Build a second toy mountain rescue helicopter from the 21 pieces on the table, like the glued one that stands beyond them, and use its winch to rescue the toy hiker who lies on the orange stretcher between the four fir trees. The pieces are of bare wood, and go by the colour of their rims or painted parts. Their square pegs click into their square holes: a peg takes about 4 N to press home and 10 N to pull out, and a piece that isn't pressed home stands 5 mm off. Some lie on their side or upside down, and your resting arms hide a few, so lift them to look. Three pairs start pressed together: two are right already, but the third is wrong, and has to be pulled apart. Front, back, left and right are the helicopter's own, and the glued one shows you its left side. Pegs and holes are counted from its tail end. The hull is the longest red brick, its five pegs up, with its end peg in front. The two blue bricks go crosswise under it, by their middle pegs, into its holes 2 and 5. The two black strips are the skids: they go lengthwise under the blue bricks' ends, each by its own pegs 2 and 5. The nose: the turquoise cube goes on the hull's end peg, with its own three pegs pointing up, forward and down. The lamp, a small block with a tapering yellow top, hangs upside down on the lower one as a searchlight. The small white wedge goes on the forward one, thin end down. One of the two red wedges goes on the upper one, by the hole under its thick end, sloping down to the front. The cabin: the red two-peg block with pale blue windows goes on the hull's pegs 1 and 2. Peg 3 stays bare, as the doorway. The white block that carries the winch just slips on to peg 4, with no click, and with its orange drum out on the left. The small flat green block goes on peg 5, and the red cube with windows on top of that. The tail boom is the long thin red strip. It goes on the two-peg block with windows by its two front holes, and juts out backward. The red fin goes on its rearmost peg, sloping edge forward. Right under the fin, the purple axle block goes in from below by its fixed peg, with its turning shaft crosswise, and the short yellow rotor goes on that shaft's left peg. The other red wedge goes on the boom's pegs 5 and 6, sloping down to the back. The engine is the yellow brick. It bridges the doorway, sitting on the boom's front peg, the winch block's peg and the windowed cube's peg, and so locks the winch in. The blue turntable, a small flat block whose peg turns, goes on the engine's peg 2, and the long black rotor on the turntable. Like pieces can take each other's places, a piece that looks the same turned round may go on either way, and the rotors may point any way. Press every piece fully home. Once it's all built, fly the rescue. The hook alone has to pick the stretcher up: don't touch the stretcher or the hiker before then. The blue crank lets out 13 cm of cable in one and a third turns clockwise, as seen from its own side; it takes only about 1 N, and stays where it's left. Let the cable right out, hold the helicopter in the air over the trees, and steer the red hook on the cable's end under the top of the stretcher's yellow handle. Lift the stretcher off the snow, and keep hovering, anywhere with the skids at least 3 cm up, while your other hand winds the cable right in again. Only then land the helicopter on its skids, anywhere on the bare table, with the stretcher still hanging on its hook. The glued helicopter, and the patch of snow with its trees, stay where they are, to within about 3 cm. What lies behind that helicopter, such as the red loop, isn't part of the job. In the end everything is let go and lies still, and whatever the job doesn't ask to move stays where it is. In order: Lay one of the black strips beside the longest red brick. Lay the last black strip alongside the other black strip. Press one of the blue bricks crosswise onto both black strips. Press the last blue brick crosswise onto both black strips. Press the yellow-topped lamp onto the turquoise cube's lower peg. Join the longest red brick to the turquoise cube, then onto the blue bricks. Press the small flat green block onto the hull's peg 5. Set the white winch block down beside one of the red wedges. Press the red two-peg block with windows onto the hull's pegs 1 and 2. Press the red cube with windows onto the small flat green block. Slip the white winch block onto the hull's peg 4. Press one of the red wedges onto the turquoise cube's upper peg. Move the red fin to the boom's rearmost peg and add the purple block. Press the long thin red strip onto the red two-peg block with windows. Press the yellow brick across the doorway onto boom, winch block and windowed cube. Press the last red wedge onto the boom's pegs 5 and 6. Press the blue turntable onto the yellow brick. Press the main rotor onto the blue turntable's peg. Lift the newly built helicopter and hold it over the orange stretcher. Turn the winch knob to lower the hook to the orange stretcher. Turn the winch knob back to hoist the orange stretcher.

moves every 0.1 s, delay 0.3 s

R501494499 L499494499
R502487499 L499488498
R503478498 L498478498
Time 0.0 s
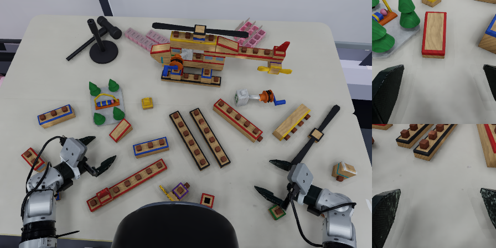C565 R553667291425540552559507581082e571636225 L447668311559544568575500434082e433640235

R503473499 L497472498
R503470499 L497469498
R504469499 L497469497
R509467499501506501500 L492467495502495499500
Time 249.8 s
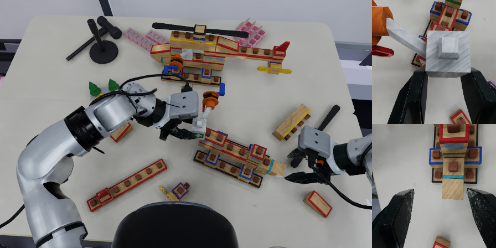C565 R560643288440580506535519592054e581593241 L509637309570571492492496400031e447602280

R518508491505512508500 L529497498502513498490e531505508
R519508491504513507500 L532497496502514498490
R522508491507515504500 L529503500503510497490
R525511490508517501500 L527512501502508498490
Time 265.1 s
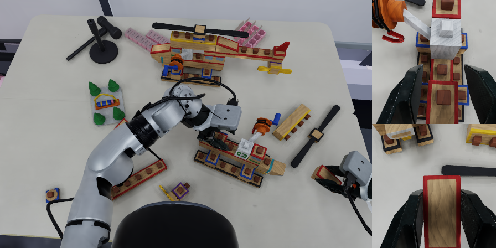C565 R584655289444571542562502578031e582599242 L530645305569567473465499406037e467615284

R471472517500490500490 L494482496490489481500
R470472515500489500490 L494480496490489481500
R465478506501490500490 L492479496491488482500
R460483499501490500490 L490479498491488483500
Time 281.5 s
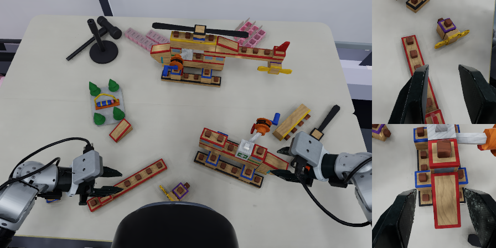C565 R554644292437571530546503589049e583603232 L468646281577563505518486403031e420610235

R501486485504505502500 L488509493493500522500
R500492493 L482510495494497523500
R499497498 L476507497496494524500
L475504499498492523500
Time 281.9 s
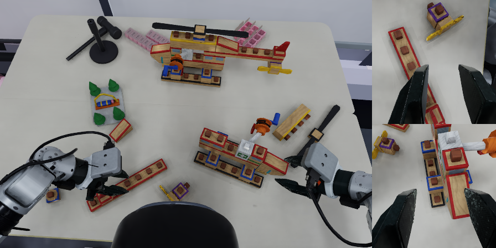C565 R554637285436565540554503584049e582608223 L470647280563577493511482402031e420604244

R500501498 L472502497498489522500
R500502498 L471500498499487521500
L473501499500484520500
L476502500501484518500
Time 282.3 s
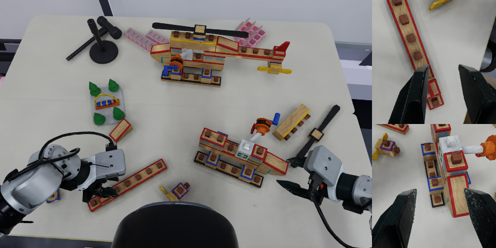C565 R554635285436565541555501584049e582609221 L463649279541591493521483404031e421602247

L483502500501488512500
L489505500500491510500
L496507502501493508500
L497509502501494509500
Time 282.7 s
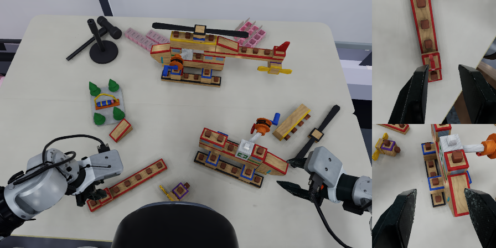C565 R554635284436565541555501584049e581609220 L456649278522598497539489408031e422601249

L495509499499494508500
L495509495497495509500
L495511494496495510500
L495510493495496509500
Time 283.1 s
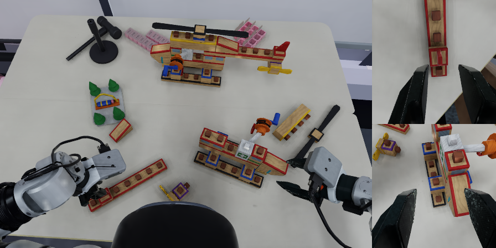C565 R554636284436565541555501584049e581609220 L454651279512599502545496411031e423602253

L496509491494496506500
L497505495497498503500
L499501498
hold
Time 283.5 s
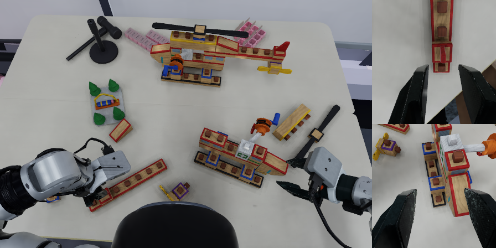C565 R554636284436565541555501584049e581609220 L453654279501600501549500413031e425599257

L500499502
L500499502
hold
hold
L499505501
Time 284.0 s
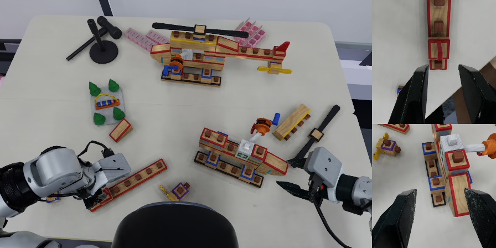C565 R554636284436565541555501584049e581609220 L453655277500600499550499413031e425598258

L498511500
L496515501
L496516502
L496515502e499498497
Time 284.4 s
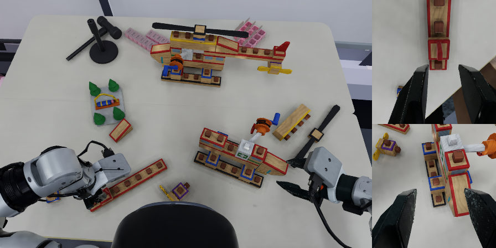C565 R554636284436565541555501584049e581609220 L452655277500600499550499414031e425599258

L496514501e499496497
L497510499
L497511496
L497509498
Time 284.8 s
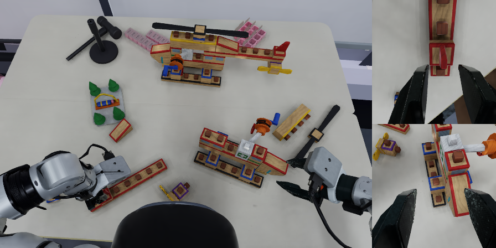C565 R554636284436565541555501584049e581609220 L451660278500600499551500414031e424600257

L496509498
L497506500
L497506500
L498507499
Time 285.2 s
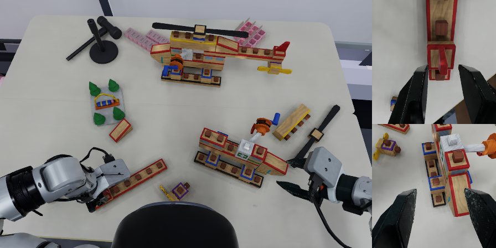C565 R554636284436565541555501584049e581609220 L451664277500600499551499414031e424600257

L498507499
L498505500
L498504501
L499503500
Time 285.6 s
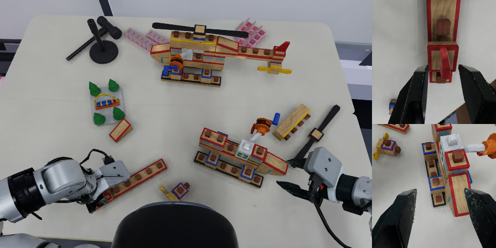C565 R554636284436565541555501584049e581609220 L450666276500600499551499414031e424600256

L499502500e501496501
L499501500500500500470e501496501
L499501498499499500470
L499502496499499500483
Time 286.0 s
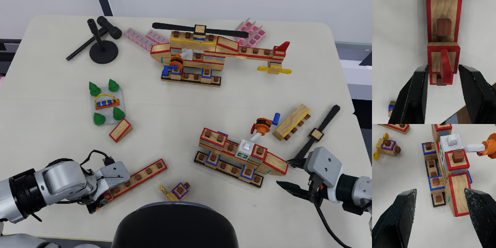C565 R554636284436565541555501584049e581609220 L450667277500600499550499414031e424601256

L499501498500499501495
L499501498500500501495
L499501499499500500495
hold
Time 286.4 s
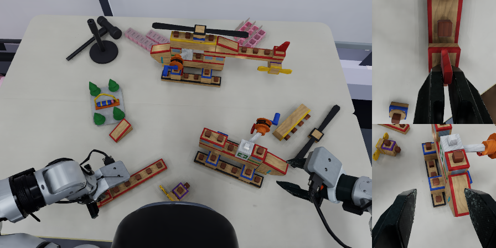C565 R554636284436565541555501584049e581609220 L450667277500600500551500414006e424600256

hold
hold
hold
hold
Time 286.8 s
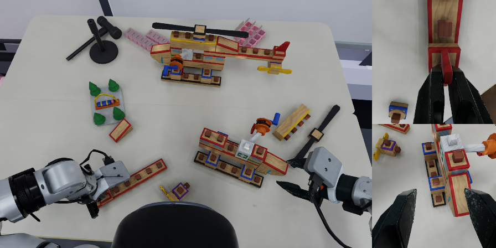C565 R554636284436565541555501584049e581609220 L450667277500600500551499414006e424600256

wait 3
R493487501500500505500 L500494499
R486475502500500510500 L500487499
R478462503500499516500 L506477502501500494495
R475458503499499520500 L514471505503499488495
R476465503499500522500 L520472509504499482495
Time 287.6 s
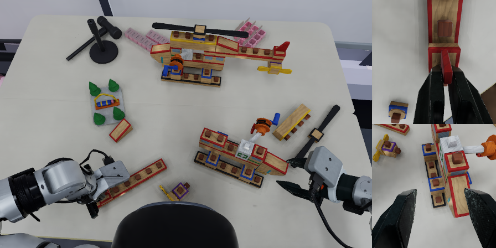C565 R553634284435563541555502584049e582609221 L450666277500600499551499414006e424599256

R480474503499501523500 L525475512505500478495
R483484503499501523500 L527477513506500477495
R484490503498500523500 L527477514507500477495
R485493503499500523500 L527478513506499476495
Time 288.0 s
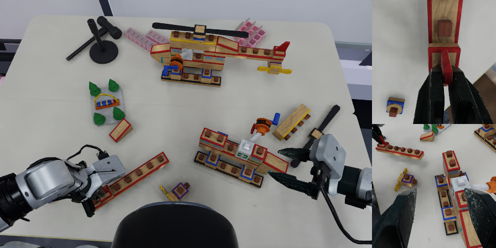C565 R545621286422547541552513585049e582608224 L453658277514599499553492416006e423595251

R485494503499500523500 L527478512505499475495
R485494502499500523500 L528477512504499475495
R484494502499499523500 L527477512504498475495
R484494502500499523500 L526477511504498475495
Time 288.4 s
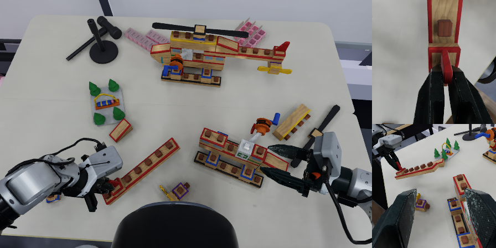C565 R540618287412525541547526584049e582613224 L462651280540592504551482416006e422593245

R483495501500498523500 L526476511504498475495
R483495501500498522500 L526475511505498475495
R484495501499498522500 L526475511505497475495
R484494501499498522500 L526475511505497475495
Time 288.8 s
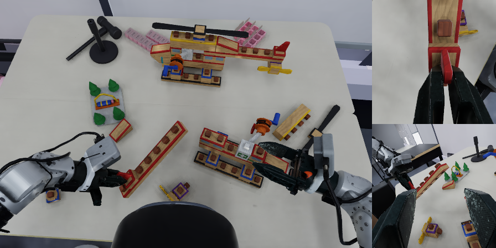C565 R535616288409500542539537584049e580620225 L470645283563577508546471416006e422592243

R484494500499498522500 L526474512504498475495
R483494500500498522500 L525474511504498475495
R482494500500498522500 L524474511504497475495
R482494500500498522500 L524474511505497475495
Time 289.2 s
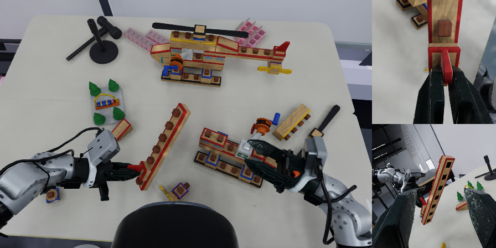C565 R531614290413476542528545584049e576629226 L479638286582556512539462416006e422592243

R482495500500498521500 L524473511505497474495
R481498500500498521500 L523473512505497475495
R480501500501497521500 L522472512505497475495
R479510500500497519500 L521474511505497477495
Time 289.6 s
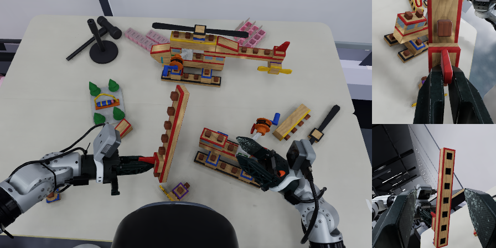C565 R526613291423453542515551585049e569638227 L487631288594531515528454416006e422595246

R479515500500497516500 L517477510504497480495
R480516499500498513500 L513480509504497484495
R485510498501498508500 L508485507503498490495
R487508497501497506500 L505488505503498492495
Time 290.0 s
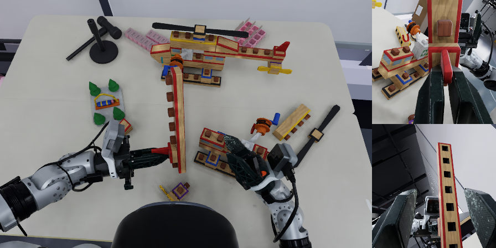C565 R521614292437435542502552585049e559646228 L495624291598504517517450415006e422600252

R488506497502497505500 L505490504502498493495
R488506498501497506500 L505490503502499493495
R488505497501497505500 L505490503502499494495
R489504497501497505500 L504490503502499495495
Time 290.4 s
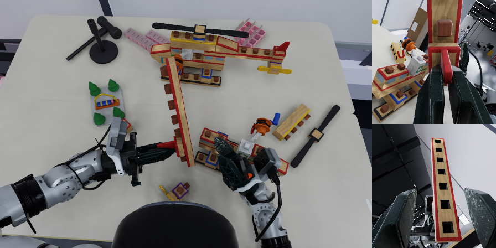C565 R517619293444428542497552585049e553649228 L498620293598492519513450414006e423604255

R489504497502497505500 L504491503502499495495
R489503497502497505500 L504490503502499494495
R490502497501497504500 L503491502502499495495
R492499496501497502500 L502492502502499497495
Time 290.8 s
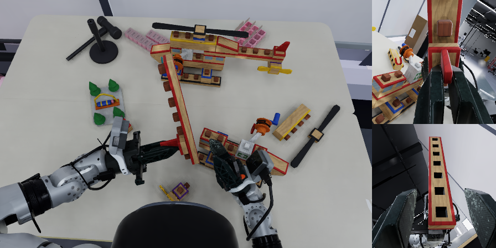C565 R516621293448425542494552585049e549650228 L499619293597487520511449414006e424606256

R493497496502497501500 L501493501
R493496496502497501500 L501493500
R494496496502497501500 L501493500
R494496496501497501500 L501493500
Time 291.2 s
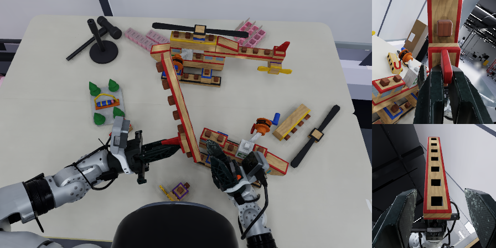C565 R514623293451424542493552585049e547651229 L500619294596483521510449415006e424607257

R495496497 L501494500
R497496498 L501495500
R498498499 L501497500
hold
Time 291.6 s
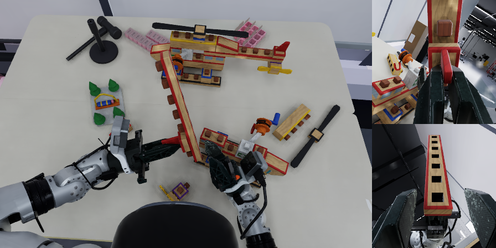C565 R514623293450424541491551585049e547651229 L500618294596483521510450414006e424607257

hold
hold
hold
R497496501
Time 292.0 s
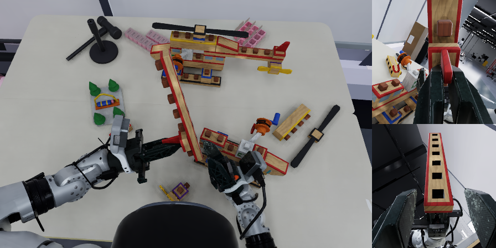C565 R513622292450423540490551586049e547651229 L500617294596482521509450414006e424606257

R493491503501499499500
R491488504
R490487504501498498500
R491488504
R491488505
R492489505
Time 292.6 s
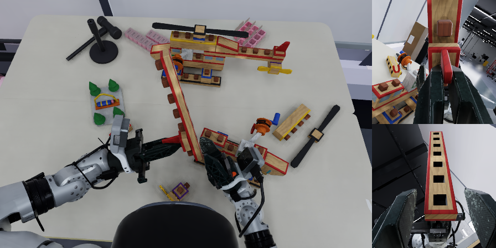C565 R511619294449423539490550586049e547651231 L500617294596482521509450414006e424606257

R492489505
R493490504
R494492504
R496495503
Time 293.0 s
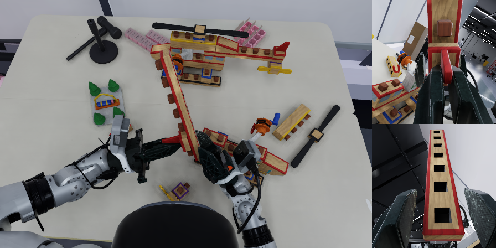C565 R508615295448424538490550586049e546652234 L500617294596482521509450414006e424606257

R497496502
R498498501
hold
R500500500500500500460
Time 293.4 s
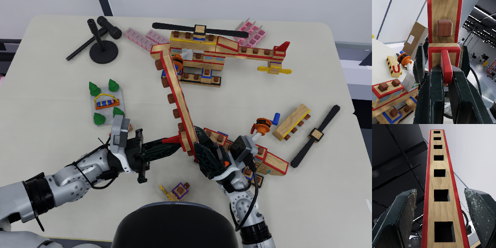C565 R506612297447424538490550586049e545652235 L500617294596482521509450414006e424606257

R500500500500500500460
R500500500500500500464
R500500500500500500469
R500500500500500500469
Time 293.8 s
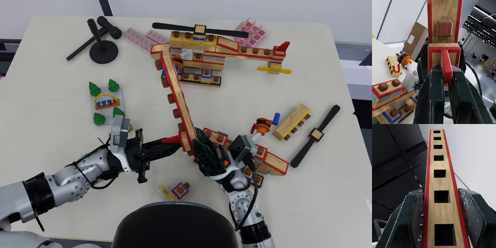C565 R506612297447424538490550586034e545652236 L500617294596482521509450414006e424606257

R500500500500500500469
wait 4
R504498502500502501490 L499501501
R507496503501503502490 L498502501
R510495504501504503490 L497503502500499501495
R512494505501505504490 L497503502
R514494505501507505490 L496504502499497500495
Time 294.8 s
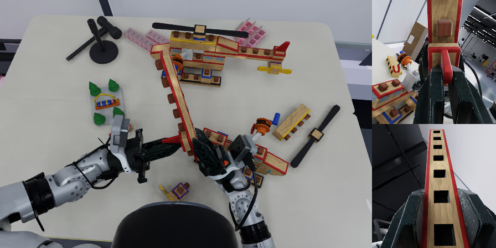C565 R506612297447424538490550586031e545652236 L500617294596482521509450414006e424606257

R516493506501509506490 L495505502499496500495
R517493506502507503490 L494505501498498502495
R518493507502506501490 L493506502498500505495
R519493507501504503490 L491507501499501503495
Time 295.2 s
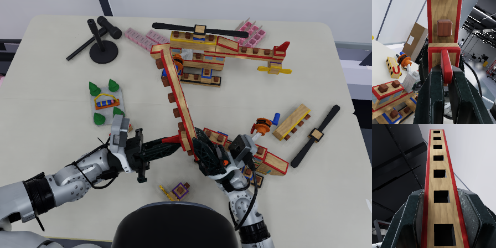C565 R506612297448424539489550586031e545652236 L500616294596481521509451414006e424606257

R511496503500500504490 L493507499498503499495
R501501499499497501490 L494503498499501498495
R499503499500498498490 L495502498
R497504498499497496490 L495502498e497503492
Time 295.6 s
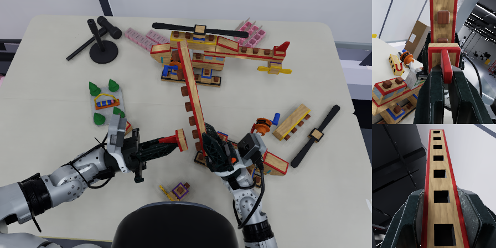C565 R510610299452422540493549587031e546652236 L499617294596483521510451413006e424605256

R495504498499497496490 L497502496e498504493
R496503498500497498490 L499500497
L500498498
hold
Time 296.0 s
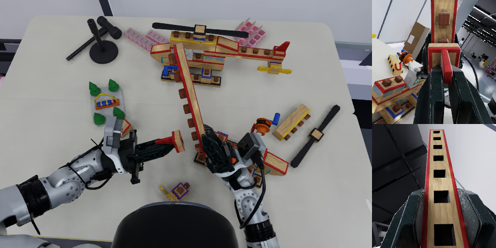C565 R510611298449424539491550586031e547651236 L497618294596482521509450414006e423606255

L499502499
L499502499
L499502499
L500502499
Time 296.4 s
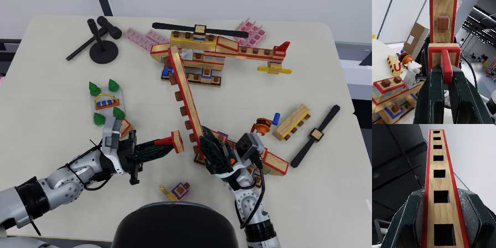C565 R509611297447424538490550586031e547651236 L497617293596481521509450414006e423606254

hold
hold
hold
hold
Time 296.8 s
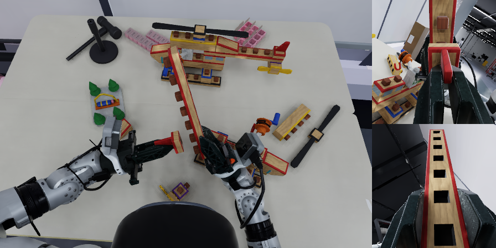C565 R509611298447424538490550586031e547651236 L497617293596482521509450414006e423606254

hold
L499496502505499501495
L497492505510498502495
L495486508517496503495
L493483511521495504495
L493485510523495505495
L494488510523495505495
L495492509523495505495
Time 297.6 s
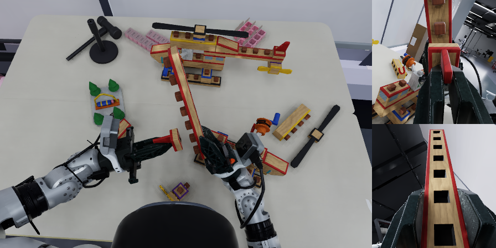C565 R509611298447424538490550586031e547651236 L496615294596482520512461409006e423606254

L495494508524495505495
L496496507524495505495
L496497506523495505495
L496498506523495505495
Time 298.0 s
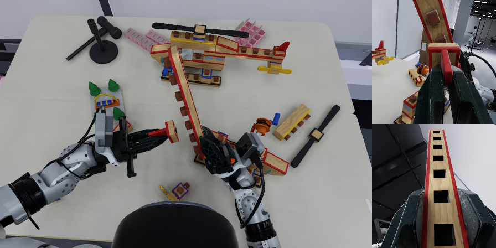C565 R509611298447424538490550586031e547651236 L494612297596482520518486403006e423606254

L495497506523495505495
R499488505496501499490 L495498507523495505495
R497475510493502498490 L496497507523495505495
R495464513488502498490 L496498507523495504495
